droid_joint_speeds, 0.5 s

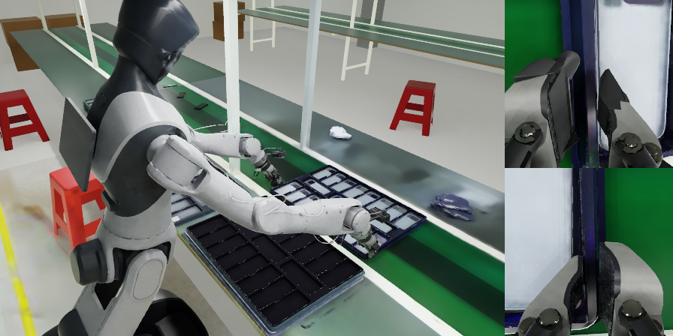R joints -36 -63 73 -34 -67 -11 44, 615 -466 20, 54 -8 -84, -1 -100 9, 9. L joints 34 -93 -68 -30 50 5 -41, 632 80 19, 50 -33 -80, -2 -93 37, 10. Camera -329 -1028 957, 51 70 -50, 81 -59 0

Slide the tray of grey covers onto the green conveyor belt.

[-0.01, 0.00, 0.00, 0.00, 0.00, 0.00, -0.03, 1.00, -0.01, -0.01, 0.00, 0.04, 0.00, -0.02, 0.02, 1.00]
